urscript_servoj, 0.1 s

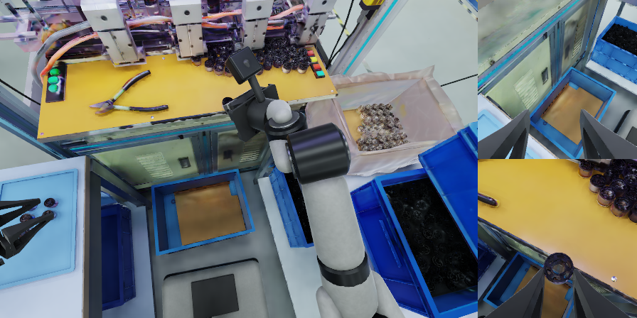R joints 1 13 -8 -131 -14 69 -38, 543 -107 269, 67 40 -62, 52 -85 1, 24. L joints -12 87 -44 -104 49 -19 -29, 398 296 181, 54 -65 -54, -76 -65 1, 42. Camera 268 -40 652, 37 -14 -92, -16 -98 9
servoj([0.0227, 0.2268, -0.1326, -2.2889, -0.2444, 1.1966, -0.6574]) # right
rq_move(187) # right
servoj([-0.2084, 1.5207, -0.7721, -1.8146, 0.8554, -0.3334, -0.5102]) # left
rq_move(135) # left

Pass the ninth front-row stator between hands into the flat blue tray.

servoj([0.0259, 0.3012, -0.1727, -2.3258, -0.2128, 1.1630, -0.7291]) # right
rq_move(200) # right
servoj([-0.2556, 1.4967, -0.7494, -1.8422, 0.8237, -0.2885, -0.5785]) # left
rq_move(136) # left
